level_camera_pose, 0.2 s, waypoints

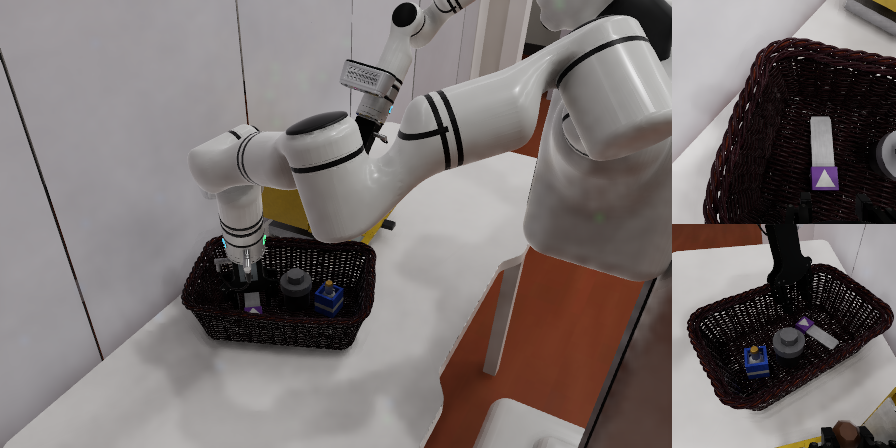R 6 586 931, -40 77 -50, -79 -2 61, 22. L -135 658 710, -4 96 27, 99 0 15, 44. Camera 731, 0 58 81, 100 0 0
R502646483460577450421498561022 L466664427496596527599500515044

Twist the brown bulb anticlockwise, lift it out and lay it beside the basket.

R503646482462576448419500559000 L466664428495596527599501515045
